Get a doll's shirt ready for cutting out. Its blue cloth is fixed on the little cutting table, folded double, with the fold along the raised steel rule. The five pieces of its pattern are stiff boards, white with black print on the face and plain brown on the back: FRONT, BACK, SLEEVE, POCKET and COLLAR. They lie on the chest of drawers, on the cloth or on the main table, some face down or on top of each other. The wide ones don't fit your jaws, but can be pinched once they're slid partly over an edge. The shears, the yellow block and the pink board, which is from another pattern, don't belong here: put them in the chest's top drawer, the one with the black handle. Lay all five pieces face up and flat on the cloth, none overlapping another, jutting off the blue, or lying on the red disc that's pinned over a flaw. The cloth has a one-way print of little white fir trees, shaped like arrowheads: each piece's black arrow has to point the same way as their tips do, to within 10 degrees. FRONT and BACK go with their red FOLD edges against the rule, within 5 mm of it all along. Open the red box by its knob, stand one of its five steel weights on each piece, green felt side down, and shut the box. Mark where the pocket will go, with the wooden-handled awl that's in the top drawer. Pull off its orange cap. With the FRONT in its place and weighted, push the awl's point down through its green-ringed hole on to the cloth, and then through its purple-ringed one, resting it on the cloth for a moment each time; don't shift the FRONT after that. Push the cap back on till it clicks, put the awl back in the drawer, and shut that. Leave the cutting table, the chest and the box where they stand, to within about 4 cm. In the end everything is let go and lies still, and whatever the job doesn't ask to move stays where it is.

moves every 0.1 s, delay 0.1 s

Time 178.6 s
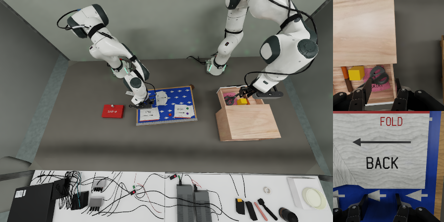C570 R450731345500600500400500492049e384603425 L618666333500600500400500500044e607592453

R500503500
R500503500
R500503500
R500502498
R500499495
R500499492
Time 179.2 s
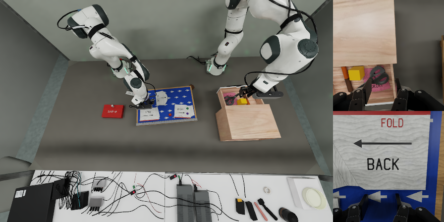C570 R450731345501600500400501492049e384604425 L618666333500600500400500500044e607592453

R500498489
R499500487
R498502486
R497500489
